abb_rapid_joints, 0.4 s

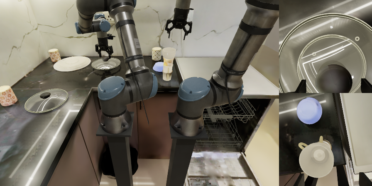R joints -72 -79 -107 -80 93 28, 442 -147 285, 4 8 -100, -17 -98 -8, 87. L joints -62 -123 -85 -62 91 48, 656 376 73, -2 1 -100, -34 -94 0, 87. Camera -560 5 579, 82 7 -57, 7 -100 -3
T_ROB_R: MoveAbsJ [-71.8,-79.4,-107.3,-80.1,93.5,28.0], vmax, fine, tool0;
T_ROB_R: g_MoveTo 87.2;
T_ROB_L: MoveAbsJ [-61.9,-123.2,-85.1,-62.4,91.0,47.8], vmax, fine, tool0;
T_ROB_L: g_MoveTo 87.1;

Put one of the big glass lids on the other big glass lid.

T_ROB_L: MoveAbsJ [-61.9,-123.8,-85.7,-61.6,91.0,47.8], vmax, fine, tool0;
T_ROB_L: g_MoveTo 87.6;
